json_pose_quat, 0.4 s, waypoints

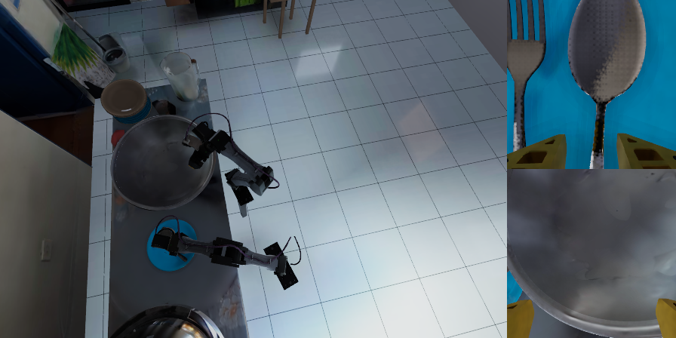R 140 -374 270, 58 -26 -77, -66 -71 -25, 80. L 406 -112 27, 15 -28 -95, -85 -52 2, 29. Camera 125 181 1302, -18 -34 -93, -88 47 0
{"right": {"position": [0.140, -0.374, 0.270], "rotation": [0.002, 0.861, -0.382, 0.337], "gripper": 0.080}, "left": {"position": [0.406, -0.112, 0.027], "rotation": [0.088, 0.862, -0.481, 0.136], "gripper": 0.029}}

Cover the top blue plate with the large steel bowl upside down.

{"right": {"position": [0.103, -0.397, 0.256], "rotation": [0.005, 0.782, -0.479, 0.398], "gripper": 0.071}, "left": {"position": [0.383, -0.049, 0.077], "rotation": [0.072, 0.906, -0.393, 0.138], "gripper": 0.030}}
